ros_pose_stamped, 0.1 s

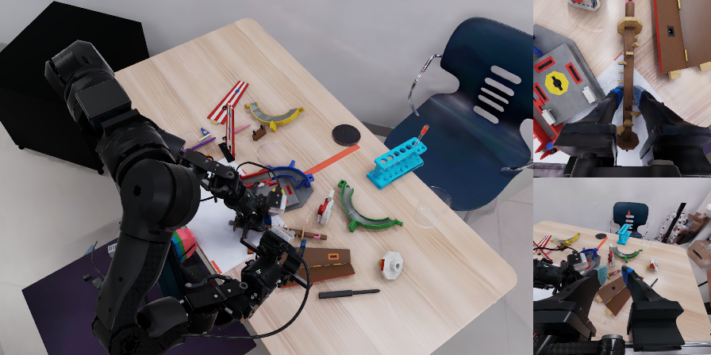R 226 -227 204, 92 30 -26, 31 -95 1, 21. L 247 -91 22, 35 -36 -86, -69 -72 2, 14. Camera -98 -572 1094, 33 47 -82, 83 -56 1
right_pose: {position: {x: 0.2262, y: -0.2267, z: 0.2042}, orientation: {x: -0.783, y: -0.127, z: -0.601, w: 0.094}}
right_gripper: {position: 0.0213}
left_pose: {position: {x: 0.2475, y: -0.0906, z: 0.0224}, orientation: {x: 0.897, y: -0.357, z: 0.240, w: 0.108}}
left_gripper: {position: 0.0141}

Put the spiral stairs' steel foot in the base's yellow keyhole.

right_pose: {position: {x: 0.2263, y: -0.2266, z: 0.2043}, orientation: {x: -0.783, y: -0.127, z: -0.601, w: 0.094}}
right_gripper: {position: 0.0219}
left_pose: {position: {x: 0.2473, y: -0.0896, z: 0.0273}, orientation: {x: 0.897, y: -0.357, z: 0.240, w: 0.108}}
left_gripper: {position: 0.0000}
